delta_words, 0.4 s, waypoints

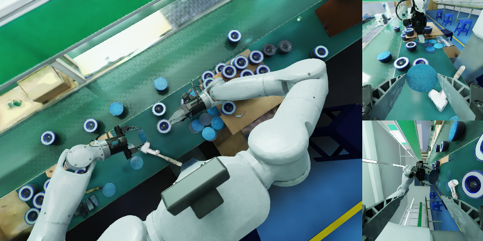R -46 741 122, -84 0 -55, 0 100 0, 82. L -181 785 64, 71 60 37, 43 6 -90, 65. Camera 908, -1 99 17, 100 1 0

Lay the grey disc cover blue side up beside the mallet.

R right 12 away 9 tipaway 0 open 1 L left 26 down 24 away 9 tipnear 6 cw 3 tipleft 16 close 7
